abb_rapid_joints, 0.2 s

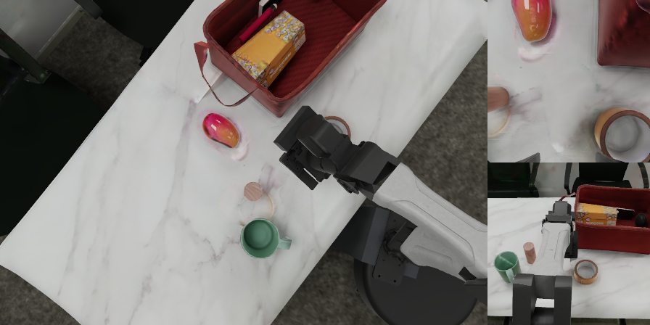R joints -23 83 65 -49 -2 -1, 272 -111 106, 37 -13 -92, -36 -93 -1, 64. Camera 391 17 944, 3 -10 -99, -95 -31 0
MoveAbsJ [-23.0,82.8,64.5,-48.6,-1.6,-1.5], vmax, fine, tool0;
g_MoveTo 63.9;

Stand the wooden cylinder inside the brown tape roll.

MoveAbsJ [-15.1,87.4,71.7,-52.1,2.9,7.9], vmax, fine, tool0;
g_MoveTo 63.6;
